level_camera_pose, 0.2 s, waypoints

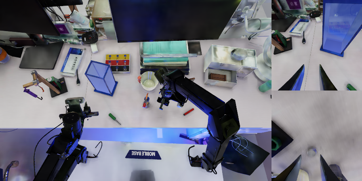R 122 832 297, -2 100 1, -42 1 -91, 37. L -288 736 239, -10 49 87, 99 6 8, 29. Camera 866, -4 92 38, 100 4 0
R530708324498600501458501409037 L428684310490549587599506508029

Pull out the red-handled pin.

R531708324498600501458501409038 L444683308496552585600504502030
